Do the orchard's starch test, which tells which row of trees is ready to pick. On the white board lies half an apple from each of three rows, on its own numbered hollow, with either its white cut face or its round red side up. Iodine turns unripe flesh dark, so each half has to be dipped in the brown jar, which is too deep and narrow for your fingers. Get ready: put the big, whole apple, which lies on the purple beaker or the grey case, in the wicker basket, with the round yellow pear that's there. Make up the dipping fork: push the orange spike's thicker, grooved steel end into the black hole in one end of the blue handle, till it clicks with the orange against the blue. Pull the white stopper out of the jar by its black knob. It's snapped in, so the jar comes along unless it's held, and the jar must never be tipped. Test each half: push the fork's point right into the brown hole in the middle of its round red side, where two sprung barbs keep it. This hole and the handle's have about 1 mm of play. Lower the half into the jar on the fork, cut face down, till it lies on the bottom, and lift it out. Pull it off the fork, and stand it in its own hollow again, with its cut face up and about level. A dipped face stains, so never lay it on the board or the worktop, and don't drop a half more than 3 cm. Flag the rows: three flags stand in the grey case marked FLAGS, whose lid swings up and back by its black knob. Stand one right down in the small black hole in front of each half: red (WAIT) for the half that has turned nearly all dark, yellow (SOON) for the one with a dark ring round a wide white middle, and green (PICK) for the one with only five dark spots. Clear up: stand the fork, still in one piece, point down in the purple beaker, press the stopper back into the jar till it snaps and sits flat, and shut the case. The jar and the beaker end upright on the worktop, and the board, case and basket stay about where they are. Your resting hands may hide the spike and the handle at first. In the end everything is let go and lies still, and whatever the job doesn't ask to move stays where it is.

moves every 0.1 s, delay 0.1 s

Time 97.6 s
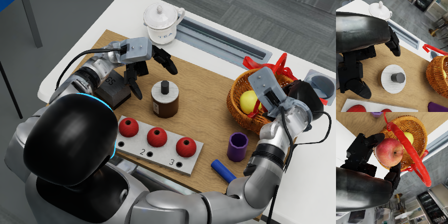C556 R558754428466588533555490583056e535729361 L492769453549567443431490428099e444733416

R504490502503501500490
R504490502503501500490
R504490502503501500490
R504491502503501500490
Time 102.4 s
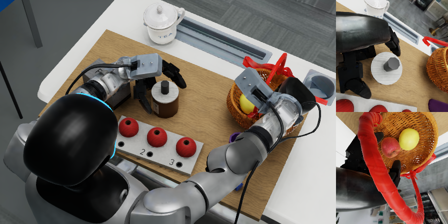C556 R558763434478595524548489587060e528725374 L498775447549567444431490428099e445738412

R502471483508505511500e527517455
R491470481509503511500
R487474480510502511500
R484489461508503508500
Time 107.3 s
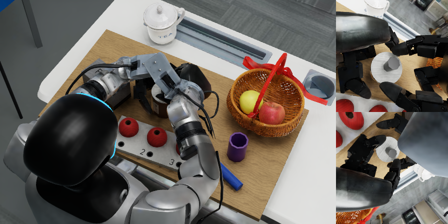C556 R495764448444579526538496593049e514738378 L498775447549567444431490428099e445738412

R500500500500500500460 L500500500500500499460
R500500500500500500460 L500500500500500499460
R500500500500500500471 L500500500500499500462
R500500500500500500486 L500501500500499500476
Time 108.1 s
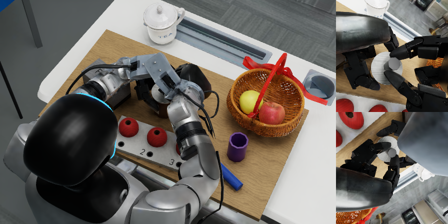C556 R495764448445579526537495593019e514738378 L497776447549567444432490428067e444739412

L499502500
L498504499499500501490
R500495500 L498504499
R500489500 L498504499
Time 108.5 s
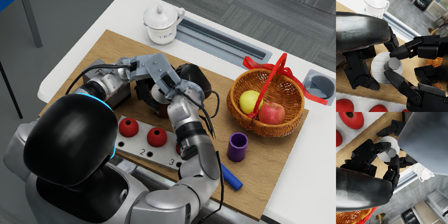C556 R495764448444579526537495593019e514738378 L497776447549567444431490428067e444739412

R500483500 L498504499
R499478501 L498504500
R498475502 L497504500
R500478501 L497504500
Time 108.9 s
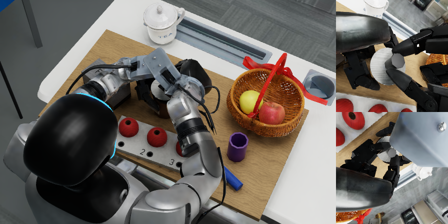C556 R495759448445579525536495593019e515737378 L498776447549566443431490429067e445739412

R501485500 L497504500
R501492500 L497504500
R501496500 L497504500
R501497501 L497504500
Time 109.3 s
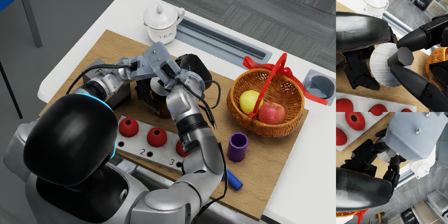C556 R495756448444579525536496593019e515735379 L498776447549566443431490428067e445739412

R501497501 L497503500
R501497501 L497503500
R501497501 L498503500
R501498501 L497504500
L497504500
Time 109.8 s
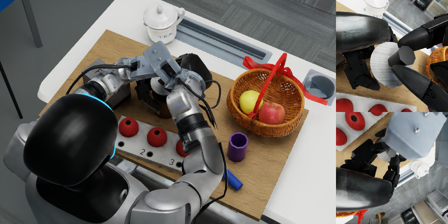C556 R495755448444579525536496593019e515735379 L498776447549566443431490428067e445739412

L498503500
L498503500
L499501500499499501532
L500499500500500500532
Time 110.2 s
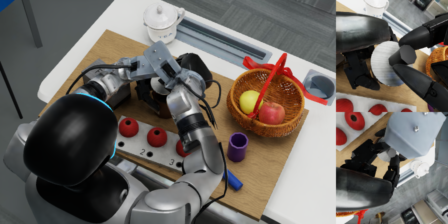C556 R495755449444579526537496593019e515735379 L498776447549566444432489428070e444739412

L496489505500501500524
L494475510502502498516
L492469514501502498511
L494465514501502497508
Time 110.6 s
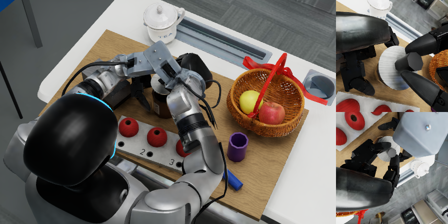C556 R495755449444579526537496593019e515735379 L494772450548567444432488428089e443738413

L497476509500501498506
L499486504500501498505
L503490501501501497505
L503491501501501497505
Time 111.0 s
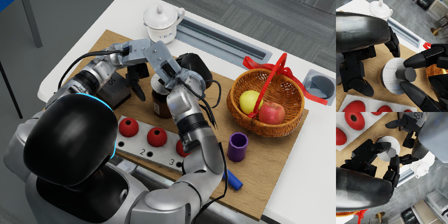C556 R495755449444579526537495593019e515735379 L493769452548567443432487428090e441736414

L503491501501501498500
L502493501
L502493501
L502494501
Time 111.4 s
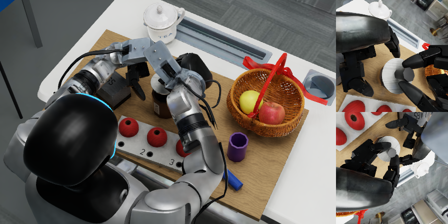C556 R495755449444579526537495593019e515735379 L493767452549566443432488428091e441736414

L502497500
L501499500
hold
hold
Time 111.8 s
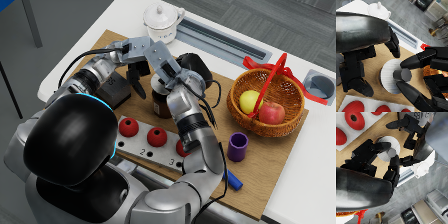C556 R495755449444579526537495593019e516733379 L493766452549566443431489428091e441736415

Re509489501
Re516476502
R497503498e517466503
R495507497497500502490e510475502
R502505498
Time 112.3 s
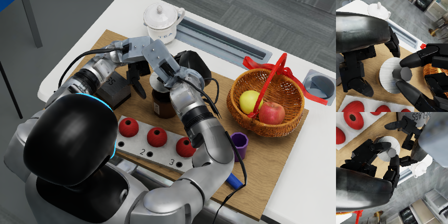C556 R494754449444579525534495594019e519728380 L493767452549566443431489428091e441736415

R509500502501504499490
R513495504503504497490
R510495503503503497490
R506497502501502498490
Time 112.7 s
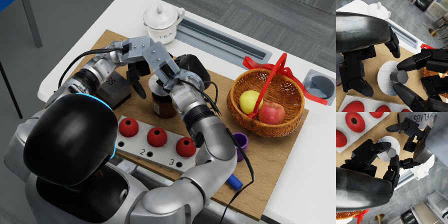C556 R494755448443579525536496593019e520726380 L493767452549566443431489428091e441736415

R502498501
R501498501
hold
hold
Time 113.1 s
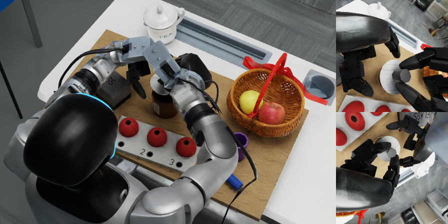C556 R495755448444579526537496593019e521724380 L493767452549566443431489428091e441736415

hold
hold
R509494488500505500490 L488491494502496501460
R517489475500509500490 L475481489504491502460
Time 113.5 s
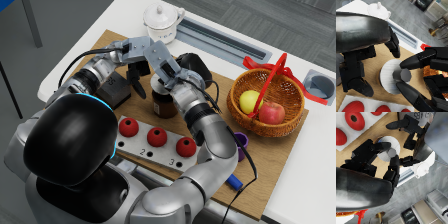C556 R496754448445579527538495592019e522724379 L493767452549566444432489428088e439737414

R521485459499513501490 L462469482508487504460
R519484451499515502490 L456463480509483504469
R520491445499517502490 L447474481511480505480
R520497444499518501490 L442485483511478506490
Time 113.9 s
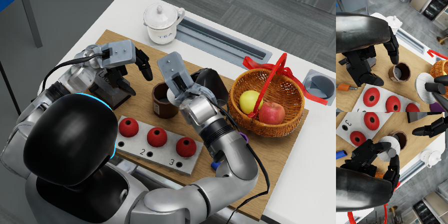C556 R506751435451580536555496583019e530727370 L479759446553573457445491417045e423744408

R517516459500521501490 L442506487512478506500
R514531474500523500490 L445519490512478505500
R510536508500522500490 L450530492511480505500
R507532535501520500490 L454533493511483505500
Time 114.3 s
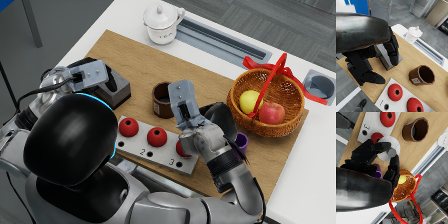C556 R513759422462580546576498565019e531737360 L459764439555580477467496406039e409748395

R508530548500517499490 L463529495510487505500
R510530546498515499490 L470523497508490504500
R508527534498511498490 L481513500505494503500
R506526524498508498490 L488507500502496503500
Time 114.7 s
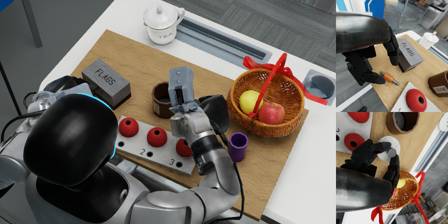C556 R513767438471579553587499549019e522739370 L449773437555583493481504402039e405752381

R505524511499504498490 L492504500501498503500
R502521504 L492504498500498503500
R500517500 L493504498
R496515499 L493504498
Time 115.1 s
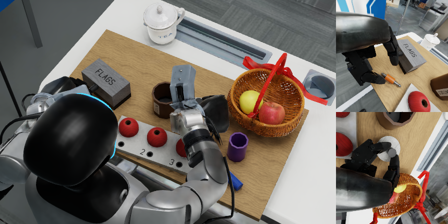C556 R516774442475580554590498544019e517739375 L448774437555583495482506402039e405752380

R496510499 L495502499
R496506498 L496501499
R496505498 L498501500
R495504498
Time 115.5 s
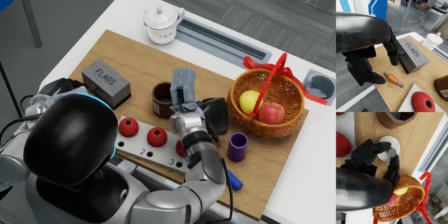C556 R516777442476580555590498543019e516740375 L446775437553584495483505402039e405752379

R495503499
R495503499
R496503499
R497502499
R497502499
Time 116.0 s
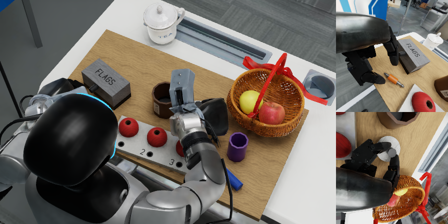C556 R515777442476580554590497544019e516740375 L446775437553584495483505402039e404752379

R497502499
hold
hold
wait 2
R500501499499500501528 L504506500
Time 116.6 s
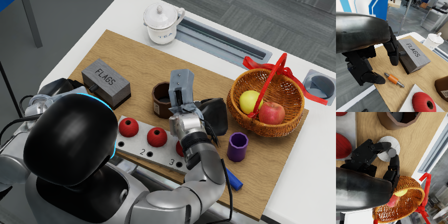C556 R515777442475580554589497545019e516740375 L446775437553585495483505402039e405752379

R500501499499500500528 L508513500501499499500
R500501499499500501521 L512519499
R501498502501501500514 L514520499
R502489502501501500510 L513517499
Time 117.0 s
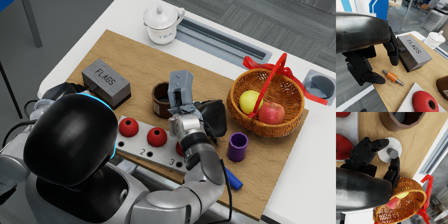C556 R514778442474581553589499545033e516741374 L448779437554584497485506401039e407753379

R503480501502501500508 L512515499
R501473491500497502507 L508509499
R498469483499494504506 L505504499
R496475464496488508505 L504501499
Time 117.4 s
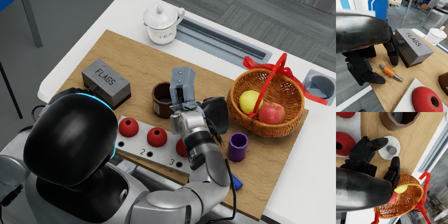C556 R515773440473581552589500546037e520740372 L451784437553585497485506401039e409755379

R493482450494485511505 L504500499
R496487442497486509505 L503500499
R495488442501489507505 L502500499
R506485446505493501505
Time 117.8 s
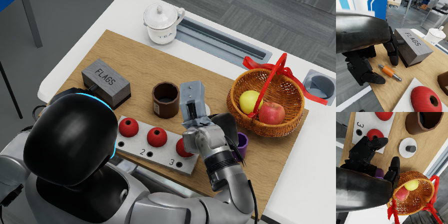C556 R516769418458581541580513558037e531739355 L451784437553584497485507401039e409755379

R515480450508495497505
R527475461509496492505
R535472470509496488505e511469452
R530495480508496486505
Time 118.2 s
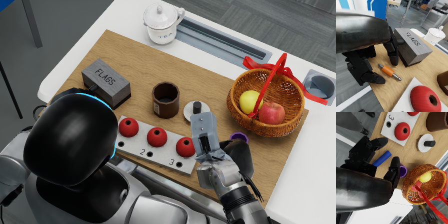C556 R525764401461582543578504563037e536735336 L452784437554584497484506401039e410755379

R522520484507497486505
R514528492507497488505
R513527496505498489505
R508515499503499493505
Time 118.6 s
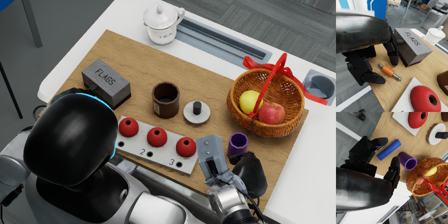C556 R529771396469583546576492565037e536733328 L452784437554584497484506401039e410755379

R506507499501500496500
R504502498
R504501499
R504501499
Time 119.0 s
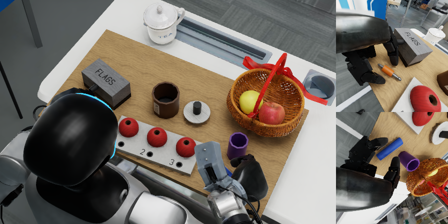C556 R530774396472583547574488566037e535734327 L452784437554584497484506401039e410755379

R504500499
R503500499
R502499499
R502499499
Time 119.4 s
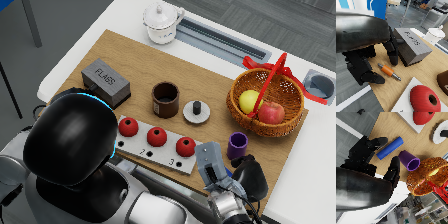C556 R531774396472584547575488565038e535734327 L452784437554584497484506401039e410755379

hold
hold
hold
hold
R502505502495496501500 L500500500500500500463
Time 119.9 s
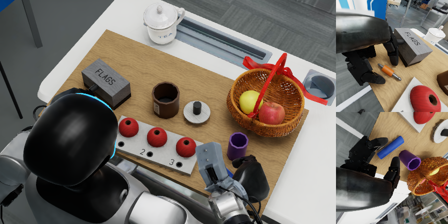C556 R531774396473584547575487565038e535734327 L452784437554584497484506401039e410755379

R504510503491492502500 L500500500500500500463
R504519503488491501500 L499500500501500500476
R502524503488492501500 L499500500501500500489
R498524504492495501500 L499500500501500500489
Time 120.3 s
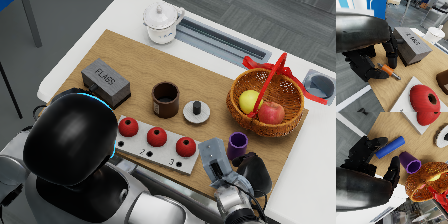C556 R532777398468587538569494572038e536734330 L452784437554584496484506401015e410755379

R495522504496498501500 L499500501500500500489
R496514502 L499493500
R499505502 L499485500
L499476501
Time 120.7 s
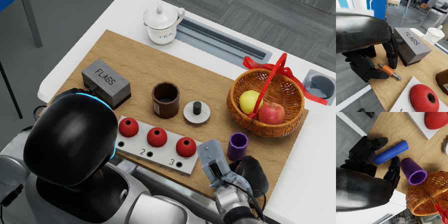C556 R531783398466588532567499574038e535737333 L452783436554584496484506402015e409755379

L498473502
L498481503
L498490502
L498496502
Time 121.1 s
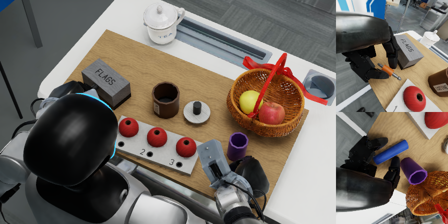C556 R531783398466588532567499574038e535737333 L452776436555584495483505402015e408754380

L498497503
L498498503
L497498503
L498499502
